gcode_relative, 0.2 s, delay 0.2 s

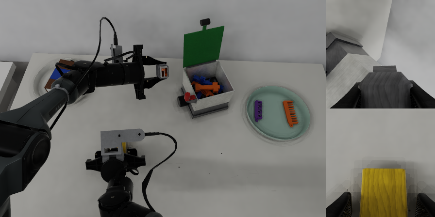R 332 170 16, 66 11 -74, 15 -99 -1, 57. L 549 72 112, 47 -79 -39, 72 9 69, 39. Camera 89 31 688, 50 4 -86, 7 -100 0

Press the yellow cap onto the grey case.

T1 G91 G1 X-0.1 Y-0.1 Z-0.5 A0.3 B0.0 C0.0 S0.0
T2 G91 G1 X0.0 Y0.0 Z0.0 A0.0 B0.0 C0.0 S0.0
